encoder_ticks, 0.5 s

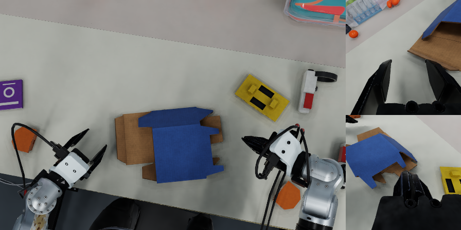R joints -26 -48 2 9 23 15 81, 302 -135 98, 25 85 -46, 96 -29 0, 0. L joints 35 26 12 -43 -2 11 -22, 213 181 67, 90 -29 -34, -40 -85 -34, 46. Camera 115 -26 899, 24 7 -97, 28 -96 0
1753,1505,2065,2152,2306,2219,2973,0,2441,2347,2189,1554,2021,2174,1800,46

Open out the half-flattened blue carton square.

1706,1405,2181,2148,2393,2152,3049,0,2458,2465,2128,1484,2057,2171,1685,34
